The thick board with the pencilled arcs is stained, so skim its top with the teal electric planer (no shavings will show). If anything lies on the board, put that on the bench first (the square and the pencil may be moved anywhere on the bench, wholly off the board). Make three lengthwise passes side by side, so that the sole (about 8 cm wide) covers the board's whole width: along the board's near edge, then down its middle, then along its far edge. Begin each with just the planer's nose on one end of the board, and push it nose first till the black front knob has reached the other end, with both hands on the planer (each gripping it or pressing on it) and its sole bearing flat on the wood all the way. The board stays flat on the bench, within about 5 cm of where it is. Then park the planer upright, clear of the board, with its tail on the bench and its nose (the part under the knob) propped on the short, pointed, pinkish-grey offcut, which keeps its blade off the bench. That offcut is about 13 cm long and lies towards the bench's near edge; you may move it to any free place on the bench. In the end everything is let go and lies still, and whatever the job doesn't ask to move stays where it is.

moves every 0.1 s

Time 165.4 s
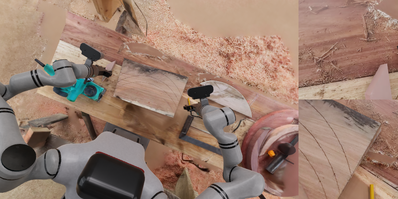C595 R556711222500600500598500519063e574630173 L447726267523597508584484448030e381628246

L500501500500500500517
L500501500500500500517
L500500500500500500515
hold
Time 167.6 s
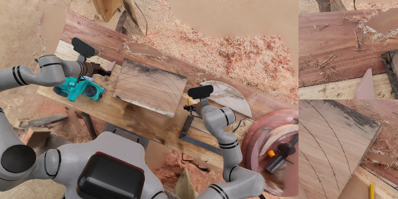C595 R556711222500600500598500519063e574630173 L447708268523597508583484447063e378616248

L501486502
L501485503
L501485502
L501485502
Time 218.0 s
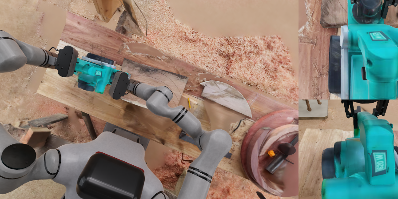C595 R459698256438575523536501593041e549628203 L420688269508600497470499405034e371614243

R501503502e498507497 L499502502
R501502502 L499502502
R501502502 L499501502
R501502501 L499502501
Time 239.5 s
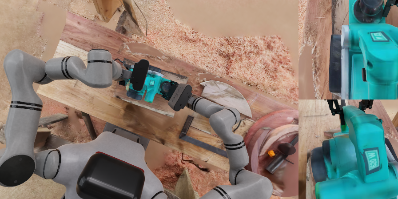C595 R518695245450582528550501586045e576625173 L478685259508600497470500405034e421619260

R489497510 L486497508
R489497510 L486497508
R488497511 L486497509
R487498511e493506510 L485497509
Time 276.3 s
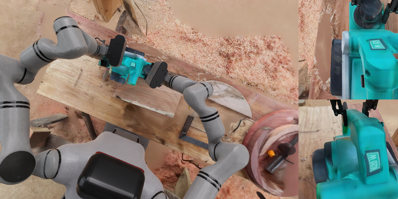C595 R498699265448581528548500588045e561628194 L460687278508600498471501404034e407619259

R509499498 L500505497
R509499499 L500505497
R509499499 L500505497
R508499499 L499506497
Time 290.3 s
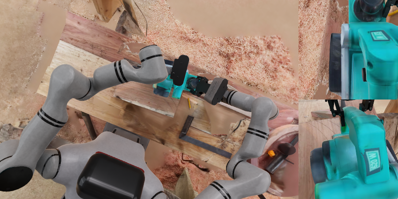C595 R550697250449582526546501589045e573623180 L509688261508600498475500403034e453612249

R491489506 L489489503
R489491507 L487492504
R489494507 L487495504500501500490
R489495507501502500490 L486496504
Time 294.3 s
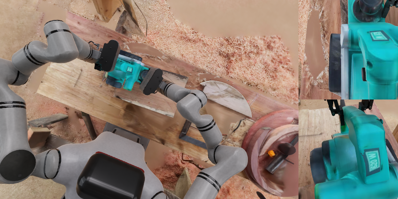C595 R494695259451582530553501585045e561632190 L454686274508600496467499406034e401619258

R486496508502502500490 L484498505
R486496507 L484498504
R486496508 L484497505501500500490
R486496508 L484497505
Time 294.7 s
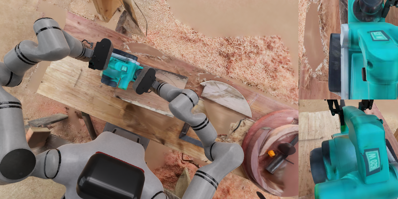C595 R488695260452582530554501584045e558632193 L448686275508600496466499406034e397619257

R485497508 L484498505
R485497507 L484498505
R485496508501502500490 L484497505501501500490
R486496507 L485497505
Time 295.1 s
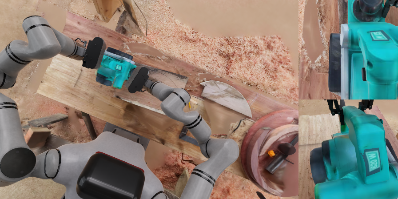C595 R482695261452582531555501584045e555633196 L442686276507600497465499406034e392618256

R486497507e489505505 L485498505
R486497507e489505504 L485498505
R486496508502502501490 L484497505
R486496507 L485497505
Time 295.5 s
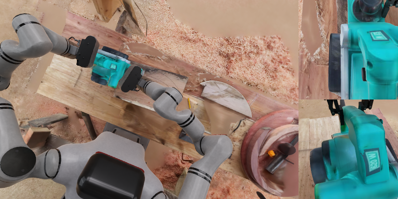C595 R476695262452582531555500583045e550634198 L437686277508600496464499407034e388618254

R486496508 L484497505500500500490
R485496508 L484498505
R485496508 L484498505
R486497507 L484498505501500500490
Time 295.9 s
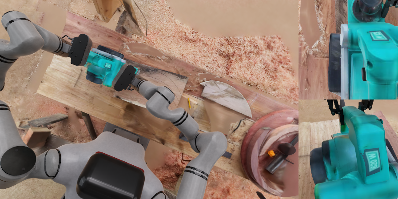C595 R470695263453582532556500583045e546634200 L431686279508600496464499407034e384617252

R485496508501502501490 L484497505
R485496508 L484497505
R485496507 L484498505
R485496507 L484498505501500500490
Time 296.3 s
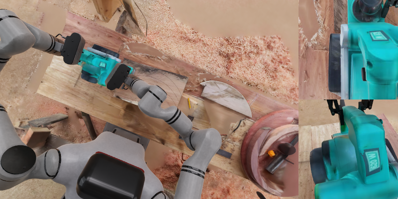C595 R465696264453582532557501582045e542634203 L425686280508600496463499407034e381616250

R485496508 L484497505
R485496508e491492508 L484497506
R485496507502502500490e492490509 L484497506500501501490
R486496507 L485497505
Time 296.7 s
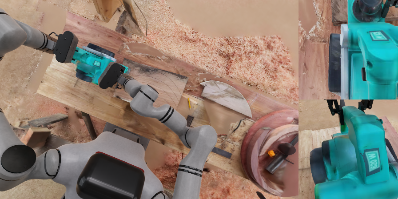C595 R459696265453582532558501582045e538632205 L420686282507600496461499408034e378615249

R486496508 L485497505
R485496507 L484498504
R485496507501501501490 L484497504
R485496507 L484497505
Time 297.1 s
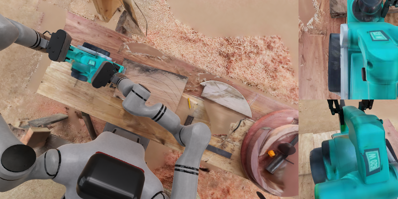C595 R453696266454582533558500582045e533630207 L414686282507600495461498408034e375614247

R485496508e490488508 L484497506501500500490
R485496508501502501490e490486509 L484497506
R486495508 L485497505501500500490
R486496508 L485498506
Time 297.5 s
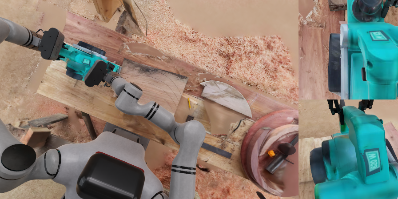C595 R447696267454582533558500581045e529627210 L408686284507600496461499408034e373614245

R485497507501502501490 L484499505501501500490
R485496506 L484498505
R486496507e488487506 L485498505
R488496507501501500490e489485507 L487499505
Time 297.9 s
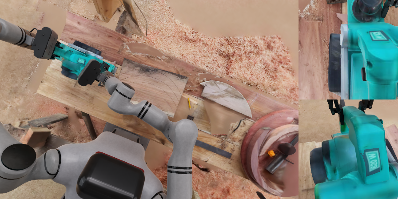C595 R442696268454583533559500581045e523625211 L403687285507600495460499409034e372613244

R492497507 L490501504500500499490
R494499507501501499490 L493503504500500498490
R495501506 L494505503
R497500506500501499490 L495504503500499498490
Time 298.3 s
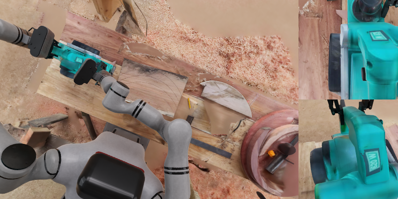C595 R439697269456584533559499580045e519623212 L401689286510599495459499409034e371614243

R497500506e492488504 L495504503
R497499505500501499490e494487504 L496502502
R499498506 L498502502500500499490
R500498506 L498502503
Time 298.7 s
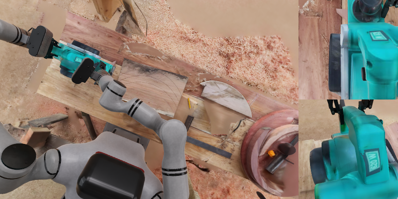C595 R439699269458585532560499580045e517620213 L400691286512599494460499409034e371615243

R499499505501501500490 L498503502
R499499506e495491502 L498503503500500499490
R499499506501501499490e494490503 L498503503
R500497506 L498502502
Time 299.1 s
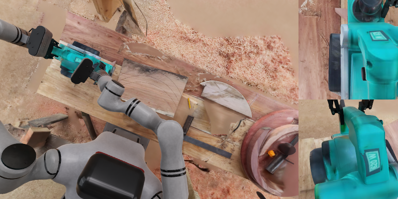C595 R438700269459585532560499580045e515618214 L399692286513599493459499409034e371615243

R501497506 L499500503
R500498505500501500490 L498501502501500499490
R499499506 L498502502
R499499505 L498502502500499499490
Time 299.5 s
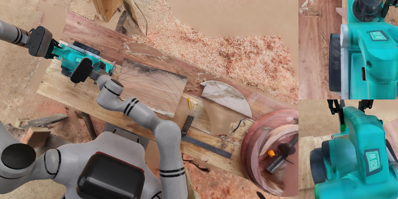C595 R438701269460586531559498580045e513618214 L399694286514599493459499409034e371616242

R499498505500501500490e494491502 L498502502
R499498506e494490502 L498501503
R500497507 L499501504501500499490
R500497507502501500490 L499501504
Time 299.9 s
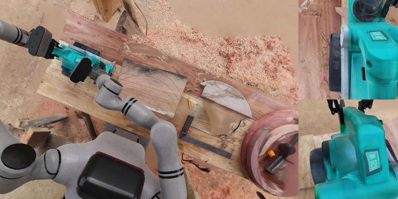C595 R438701269461587531560499580045e512616214 L399695286515599492460499409034e372617243

R500497506 L499500503
R500496506 L499498502
R500496506 L499498502
R500496506 L499498502
R500496506 L499498502
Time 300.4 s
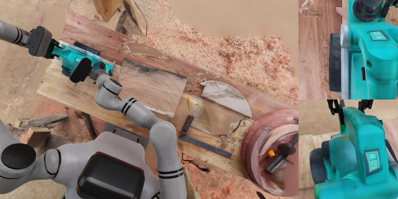C595 R438701269461587531560498580045e512616214 L399695287515599493459500409034e371617242

R500496505 L499498502
R500497504 L499499501
R500498503
R499498502
R500498502
R500499502
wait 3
R500501500 L499502499
R500503500 L499504499
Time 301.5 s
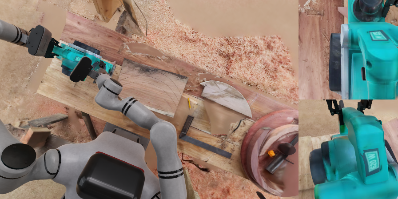C595 R438701270461586532560497580045e512616214 L399695288515599494460501408034e371617242

R500503499 L499504498
R499504498499500499490 L499505497
R499505498e494497500 L499506497499500499490
R500506498 L500506497
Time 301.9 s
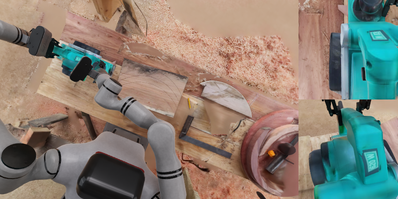C595 R438702270461586532560498580046e510616214 L398696287516599494460501408034e371618242

R501504498 L501504497
R501504499 L502503499
R501504499 L502504498
R501505499 L501505498
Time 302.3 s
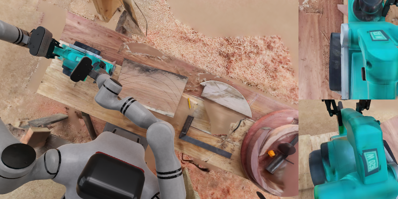C595 R438703270461587532560498580046e510616214 L398698287516599494460501408034e372618242

R501505499 L501504498
R500505498 L501504498
R500504499e497495501 L501504498
R500504498e497495501 L501503498
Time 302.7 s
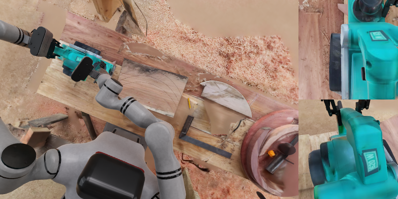C595 R438704270461586532561498579046e510616214 L398698288516599494460501408034e372618242

R501501498 L501503498
R501502498 L501503498
R501502498 L501503498
R501502498 L501503498
R501502498 L501502498
R501502498 L501502498
R501501498 L501503498
R501501498 L501502498
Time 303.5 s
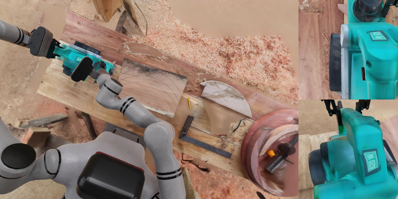C595 R438704270461586532561498579046e509615214 L398698288516599494460501408034e372618242

R500501498 L501502498
R500501499 L501502498
L501502498
R501501499 L501502498
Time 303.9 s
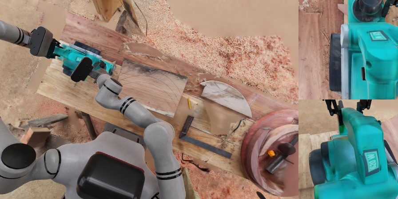C595 R438704270461586532560497580046e509615214 L398698288516598494460501408034e372618242

L501502498
R500501499500500500514 L501502498499501500514
R500501499500500500506 L501502498499501500512
R500501499500500500505 L501502498499500500510
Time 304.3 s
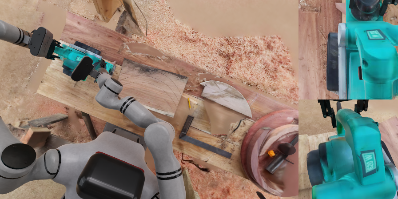C595 R438704271461586533561497579053e510615214 L398699287515599492460499408043e372619242

R499503496 L503500500
R499502496 L502500501
R499502497 L502500501
R499501498
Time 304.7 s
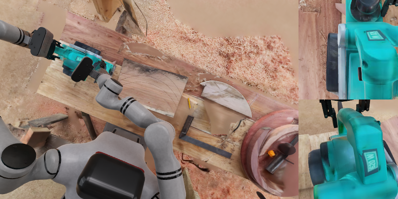C595 R438704271461586532561497580052e510615214 L398699287516598492460499408044e372619242

R502497497500500500512 L501495501501500500520
R504492496500500500512 L499490501501500500520
R507488498500500499509 L496487501500500500513
R508487498 L495486501
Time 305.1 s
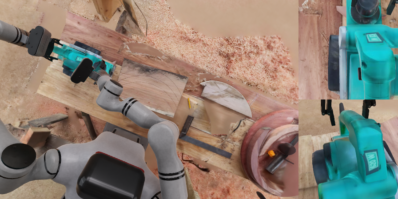C595 R439701269461586532561498579063e513612215 L398695287516598493460500408063e371617242

R508487497 L497484502
R508487497 L497484502
R507491499 L497489501
R507491499 L497489501
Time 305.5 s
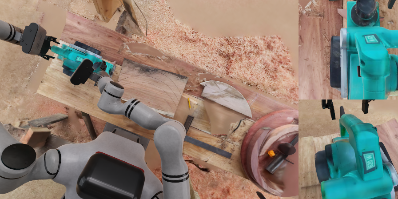C595 R441696267461586532561498580063e516608216 L397690288516598493460500408063e371614243

R508490497 L497487500
R508487497 L497484501
R508487497 L497484501
R506491499 L497489502
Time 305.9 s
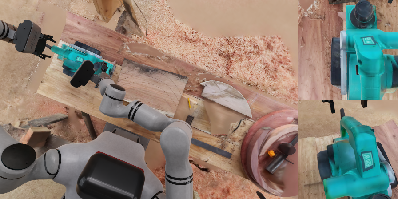C595 R443692265461586532561498580063e520604216 L396685288516598493460500408063e371611243

R506492499 L497490501
R506491498 L497489501
R504493499 L498492501
R502497501 L499497500
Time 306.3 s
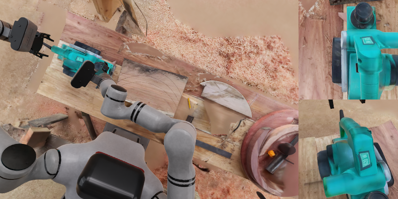C595 R445689265462587532561497580063e521602216 L396682288516598493460500408063e371609244

hold
hold
hold
hold
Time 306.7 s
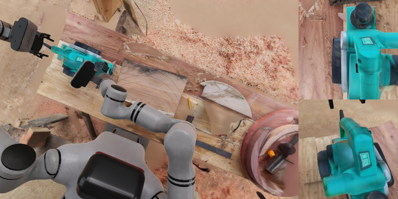C595 R445689265462587532561497580063e521602216 L396682288516598493460500408063e371609244

hold
hold
hold
hold
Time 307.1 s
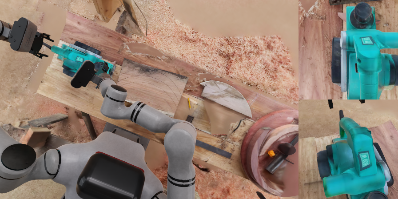C595 R445689265462587532561497579063e521602216 L395682288516598493460500408063e371609244

hold
hold
hold
hold
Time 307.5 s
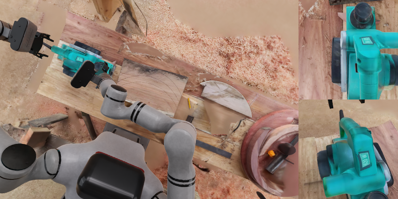C595 R445689265462587532561497580063e521602216 L395682288516598493460500408063e371609244

done
